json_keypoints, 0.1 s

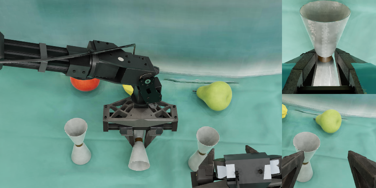R 29 -168 159, 96 0 -26, 5 -99 16, 56. L 111 2 45, -11 4 -99, 7 -100 -4, 20. Camera -295 -19 715, 63 2 -78, 4 -100 0
{"right": {"points": [-87.2, -168.2, 190.7, 26.9, -130.4, 153.2, 30.4, -205.2, 165.4]}, "left": {"points": [124.4, -2.6, 164.6, 112.4, -18.3, 44.6, 109.6, 21.6, 46.3]}}

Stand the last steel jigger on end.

{"right": {"points": [-23.8, -164.1, 249.4, 72.8, -124.5, 179.1, 87.8, -196.2, 200.7]}, "left": {"points": [92.7, 2.1, 189.5, 108.9, -11.6, 71.0, 108.6, 8.4, 70.3]}}
